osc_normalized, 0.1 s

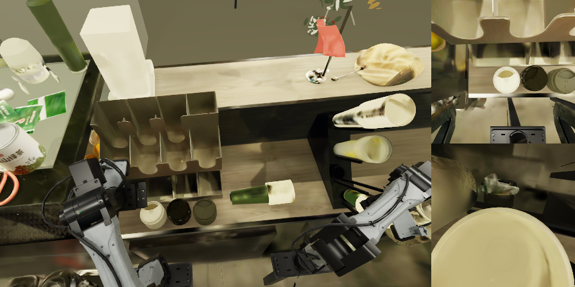R 97 -482 211, -2 -24 -97, -14 96 -23, 79. L 189 298 325, 49 2 -87, 1 -100 -2, 98. Camera -101 48 962, 57 -3 -82, -9 -100 -2

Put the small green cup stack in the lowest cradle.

[0.000, 0.000, 0.000, 0.001, 0.004, 0.004, -0.16, 0.000, 0.000, 0.000, 0.000, 0.000, 0.000, -1.00]
